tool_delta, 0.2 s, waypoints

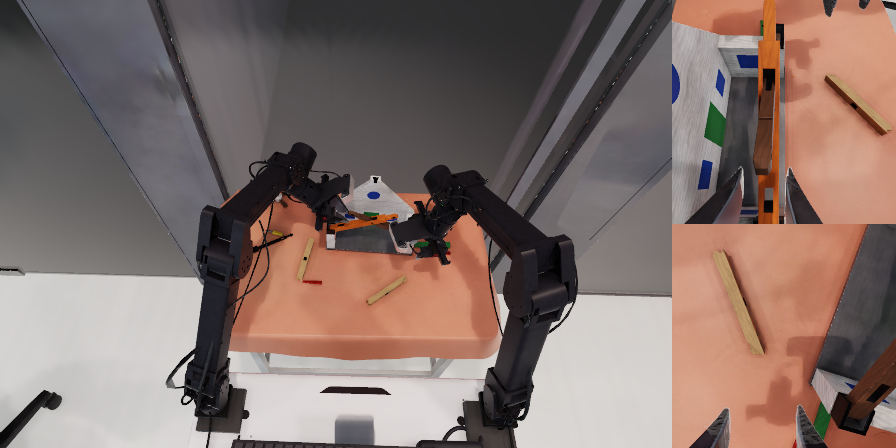R 202 851 510, -26 97 -2, -24 -5 97, 35. L 21 842 602, 72 69 -7, -9 -1 -100, 25. Camera 991, 0 82 57, 100 0 0

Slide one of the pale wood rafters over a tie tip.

R507479519501484487500 L500500500500500500499
